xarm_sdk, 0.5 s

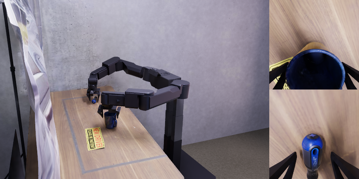R 544 -387 25, 0 -1 -100, 88 -47 0, 65. L 590 79 81, -14 -20 -97, -82 58 0, 99. Base. Camera 1162 1530 840, -43 -83 -34, -89 46 0
right.set_servo_cartesian([543.7, -386.7, 24.9, 180.0, 0.3, 61.8])
right.set_gripper_position(555)
left.set_servo_cartesian([590.4, 78.9, 81.1, 179.9, -14.3, -125.3])
left.set_gripper_position(842)
base.move(0.0, 0.0, 0.0)

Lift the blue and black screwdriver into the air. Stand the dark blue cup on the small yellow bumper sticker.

right.set_servo_cartesian([543.1, -386.4, 23.6, 180.1, 0.4, 61.9])
right.set_gripper_position(196)
left.set_servo_cartesian([590.3, 78.8, 80.6, 179.9, -14.3, -125.5])
left.set_gripper_position(495)
